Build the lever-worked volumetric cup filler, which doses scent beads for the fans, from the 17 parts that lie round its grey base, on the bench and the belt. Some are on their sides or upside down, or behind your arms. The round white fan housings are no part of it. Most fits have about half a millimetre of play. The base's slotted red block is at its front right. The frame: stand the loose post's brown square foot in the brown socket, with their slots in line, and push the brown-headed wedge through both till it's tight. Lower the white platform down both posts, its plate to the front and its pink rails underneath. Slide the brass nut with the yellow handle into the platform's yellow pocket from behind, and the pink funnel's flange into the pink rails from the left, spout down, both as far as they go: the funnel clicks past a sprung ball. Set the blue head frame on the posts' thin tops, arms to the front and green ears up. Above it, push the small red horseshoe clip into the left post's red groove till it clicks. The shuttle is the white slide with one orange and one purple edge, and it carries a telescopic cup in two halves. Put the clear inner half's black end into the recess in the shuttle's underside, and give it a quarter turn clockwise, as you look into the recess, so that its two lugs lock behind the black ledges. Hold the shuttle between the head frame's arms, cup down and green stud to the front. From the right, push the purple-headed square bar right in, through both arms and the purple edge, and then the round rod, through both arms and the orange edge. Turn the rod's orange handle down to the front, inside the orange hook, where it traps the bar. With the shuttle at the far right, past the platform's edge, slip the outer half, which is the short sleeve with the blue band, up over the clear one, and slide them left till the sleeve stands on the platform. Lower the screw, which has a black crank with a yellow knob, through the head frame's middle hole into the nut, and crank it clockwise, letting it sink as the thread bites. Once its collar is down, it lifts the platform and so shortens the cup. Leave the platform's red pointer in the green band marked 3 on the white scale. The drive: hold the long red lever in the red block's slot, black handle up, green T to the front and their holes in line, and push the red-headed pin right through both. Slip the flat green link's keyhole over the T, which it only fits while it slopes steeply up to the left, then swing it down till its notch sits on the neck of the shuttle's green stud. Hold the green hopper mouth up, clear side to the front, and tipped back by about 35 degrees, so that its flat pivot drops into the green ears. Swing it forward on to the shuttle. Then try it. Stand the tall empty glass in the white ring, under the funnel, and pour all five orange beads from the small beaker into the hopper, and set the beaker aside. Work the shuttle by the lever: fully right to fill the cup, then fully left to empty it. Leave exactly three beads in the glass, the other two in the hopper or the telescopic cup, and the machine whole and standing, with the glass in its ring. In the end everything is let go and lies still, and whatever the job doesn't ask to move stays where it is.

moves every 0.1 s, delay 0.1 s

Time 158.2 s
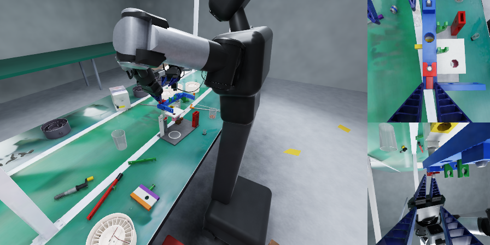C534 R473588475469530410594494466041e560565539 L468601454530587540579500439021e468514370

L476489492504498506500
L470497491505497508518
L466502492507497510518
L480503494504498506509
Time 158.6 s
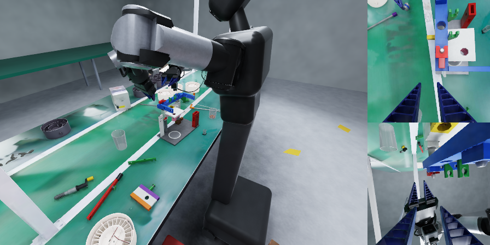C534 R473588475469530410594494466041e560565539 L457597451521586547580513441033e471513364

L481507494504499507519
L472511493507499511518
L480510492505498507509
L483511491505501508519
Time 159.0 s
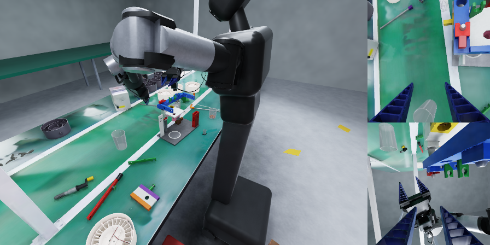C534 R473588475469530410594494466041e560565539 L447600449509584554579528445055e473515359

L477514491507503513519
L479517488507504514524
L486518488506507513515
L493517489506509511507
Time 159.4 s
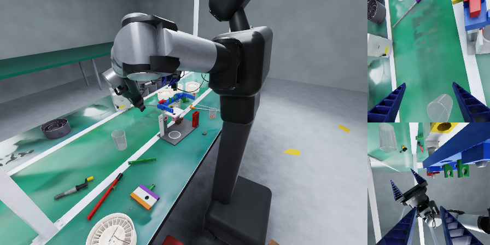C534 R473588475469530410594494466041e560565539 L438605446497578562567548443084e475518354

L496517490505510511500
L500517490505511511500
L505516491505512510500
L507515491504512509500
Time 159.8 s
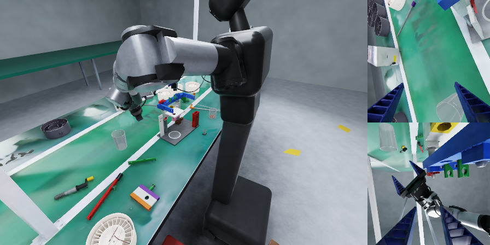C534 R473588475469530410594494466041e560565539 L438611443496572570546563438087e477523350

L509514492505512509500
L513514491505512510500
L514514490505512510500
L515512489505512510500
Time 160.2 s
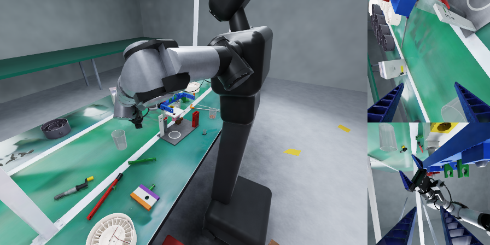C534 R473588475469530410594494466041e560565539 L442617440499566575522574436087e480530346

L514512487505511510500
L514512484504511511500
L513512481504510512500
L512513476503508513500
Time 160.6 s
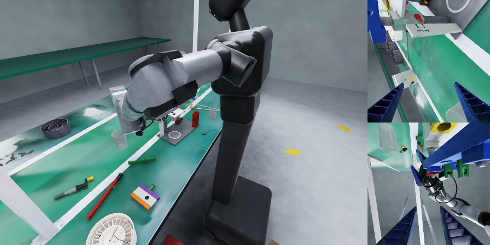C534 R473588475469530410594494466041e560565539 L448621434502560580496580440087e484535341

L512514472501507514500
L510514469499506513500
L509514468498504512500
L505511476498502508500
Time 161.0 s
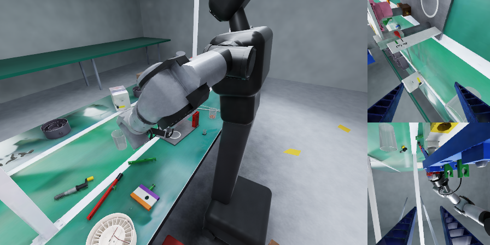C534 R473588475469530410594494466041e560565539 L452626423498559581472577443087e491538335

L505510475497501507500e518504489
L504511470495502509500e522503487
L505512468495501508500
L504511469494501508500
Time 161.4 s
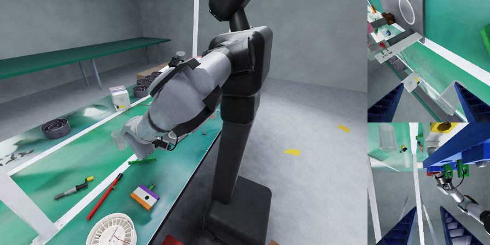C534 R473588475469530410594494466041e560565539 L454631410492564577459568439087e499538330

L505512466492500507500
L505512465491500506500
L503507479495500504500
L503506479495500503500e515500494
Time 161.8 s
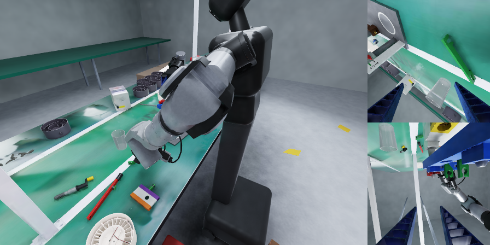C534 R473588475469530410594494466041e560565539 L456635399487570570453558434087e505536327

L505508471492500504500e517497493
L506510465490500505500
L504506479494500503500
L505506478494500502500
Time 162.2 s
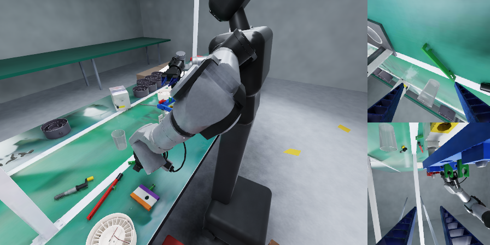C534 R473588475469530410594494466041e560565539 L457639387483577562450547428087e511534325

L506507470491500503500
L508509464489500503500
L506504479493501502500e513498497
L506503478493501501500e512496497
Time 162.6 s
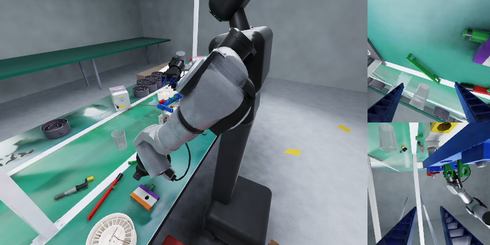C534 R473588475469530410594494466041e560565539 L459642376480583553448537423087e513531324

L508504471491501501500
L510506464488500501500
L507503479493500501500
L509503480493501500500e509495498
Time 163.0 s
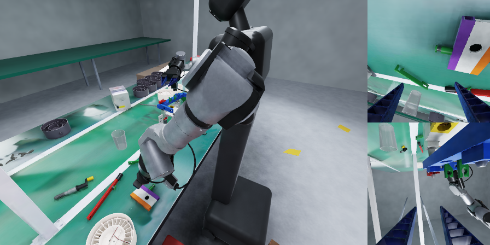C534 R473588475469530410594494466041e560565539 L462643365479588542446526419087e516527323

L511503470489502501500e509491499
L512503468489501501500
L511504472490501500500
L510504476492501499500
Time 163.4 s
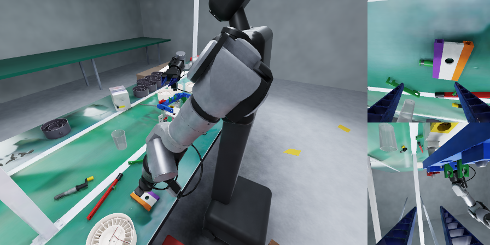C534 R473588475469530410594494466041e560565539 L466645352478594528445512418087e518523323

L508504481493501500500e501495501
L506503484494501500500
L504501492
L503502493498501500500
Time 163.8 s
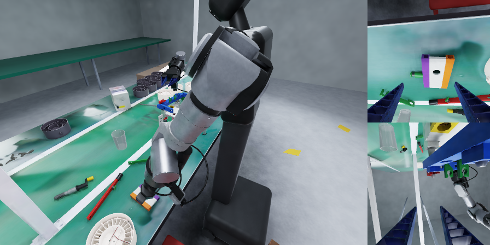C534 R473588475469530410594494466041e560565539 L469646346479595521444506418087e517521324

L503504491497501500500
L503504491497500500500
L503504492497500500500
L504504492497500499500
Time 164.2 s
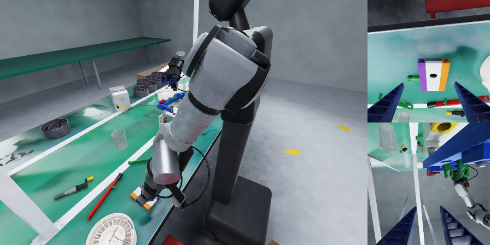C534 R473588475469530410594494466041e560565539 L469647344479596518443503418087e516520324

L504504492497500499500
L503503492
L502501495
L501500498
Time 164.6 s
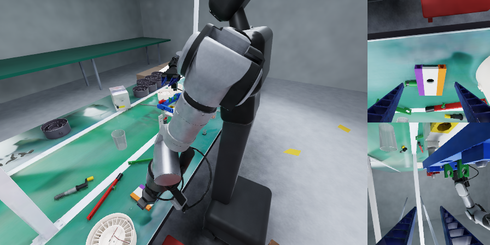C534 R473588475469530410594494466041e560565539 L470648341479597515443501418087e514520325

hold
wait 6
L499509501
L498515502499501500500
L496515502
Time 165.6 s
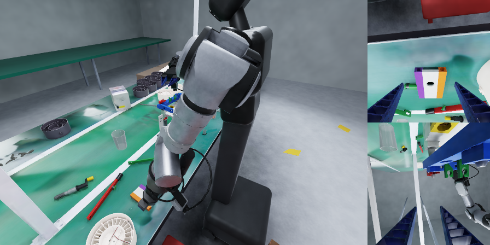C534 R473588475469530410594494466041e560565539 L471651341480597515443501418087e513521325

L497509501
L498507500
L497507501
L497508501
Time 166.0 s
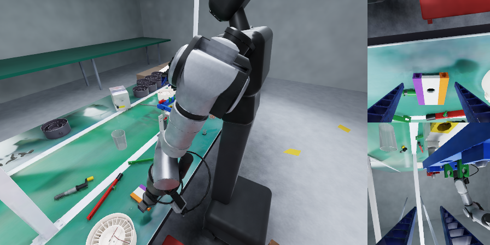C534 R473588475469530410594494466041e560565539 L470655342480597515442500418087e510525325

L497507501
L497507500
L498504500
L498503500
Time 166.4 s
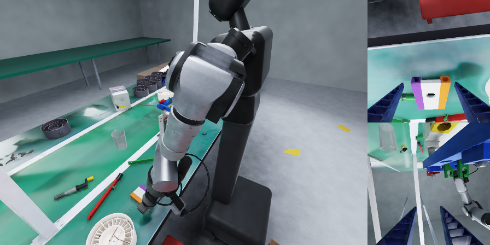C534 R473588475469530410594494466041e560565539 L469658342480597515442500419087e508527326

L498505501
L498503500500500500460
L499501500500500500460
L499500500500500500460
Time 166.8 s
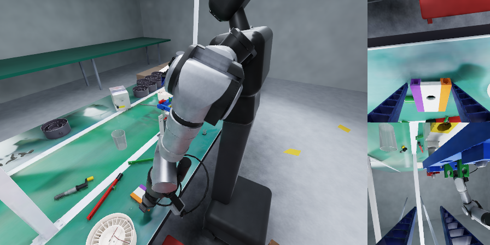C534 R473588475469530410594494466041e560565539 L469659343480597515442500419069e508528326

L500500500500500500460
L500500499500500500460
L500501499500499500460
hold
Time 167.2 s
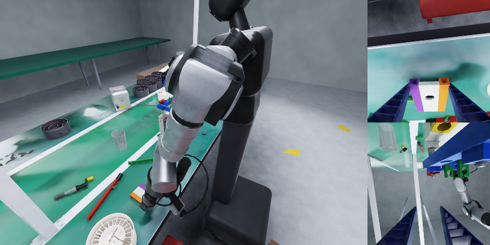C534 R473588475469530410594494466041e560565539 L469659343480597515442500419064e508528326

hold
hold
hold
R514497495504499500500 L499492498500501500490
R527494489507498499500 L497483497500502501490
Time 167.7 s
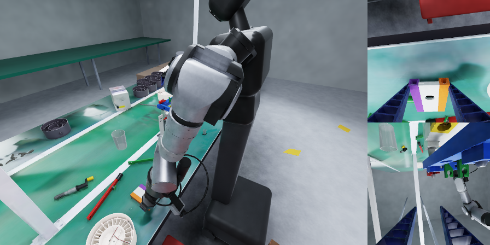C534 R474587475469531410594494466041e561565540 L469658342480597515442500419064e508528326

R533493486508497499500 L497480498
R534496485509496499500 L498481497501503501490
R535498486509496499500 L498482496501505501490e523495494
R534499487509496499500 L497483494500504502490
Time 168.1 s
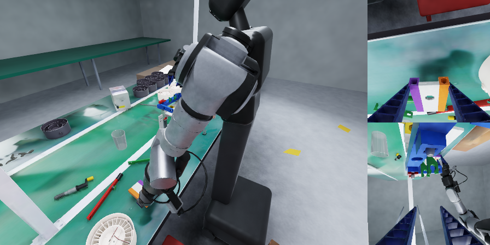C534 R486585469473542413595496469041e569560546 L468651341479596516438500422064e514524324

R534504487510496499500 L498487496499506501490
R534507487511496499500e513488507 L502491495499507500490
R532507488510496499500e510490506 L502492495499506501490e521507496
R530510489511495499500 L503497495499503500490e517508496
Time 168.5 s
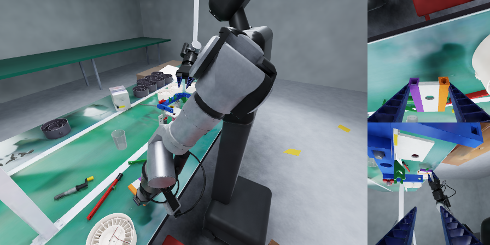C534 R501587464479557420596499474041e575553550 L468645339480596517430497429064e520523323

R531515490512495499500 L502501499499502499490
R529514490511496499500 L502502499499502499490
R528517491511496498500 L503505501499498499490e500504500
R527521492512495499500 L502508503500495499490e496504500
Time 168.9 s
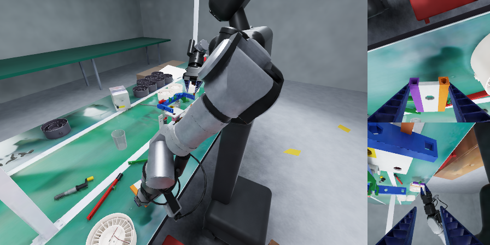C534 R511593460484569429598500478041e576549552 L469646338481597515429497430064e523524322

R525520493511495499500 L500507507501495499490
R524522494510495498500 L498509508501492499490
R523527495511496498500 L497510511502490500490
R521526495511496498500 L498510511502490500490
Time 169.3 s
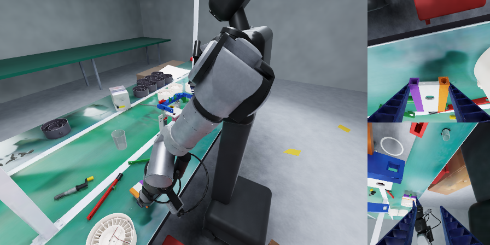C534 R522605458490581443599501484041e573549551 L469650341480597514439499421064e518524323

R519527495510495498500e487515492 L500506506501495500490
R517530496510495498500e487519490 L501502502e501503499
R517530496509496498500 Le505503498
R514531498509497498500 L498499501
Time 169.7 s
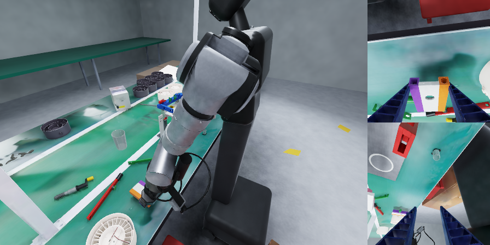C534 R528615457494589454599501489041e568554548 L469652342480597514442500419064e514523324

R512533500509497498500 L498499501
R509532501508497498500
R507531501507497498500
R504529501506498499500
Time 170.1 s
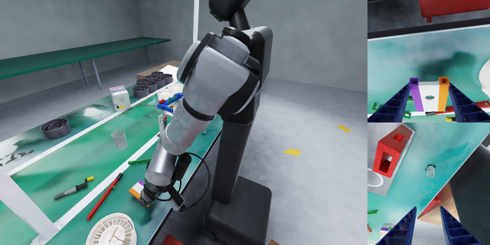C534 R532628457498594465600500494041e563560544 L469651343479597514442500419064e514523324

R503524501505499499500e500518490
R503517501503499498500e502514492
R502514500
R500513501502500500500
